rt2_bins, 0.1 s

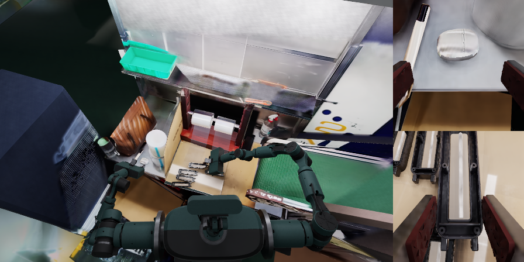R 444 12 54, 8 64 -76, 99 -12 1, 30. L 450 423 70, 61 -21 -76, -33 -94 0, 66. Camera -121 33 1369, 53 2 -85, -1 -100 -3

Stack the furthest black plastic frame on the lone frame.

0 122 109 127 127 128 125 255 122 129 134 128 128 128 61
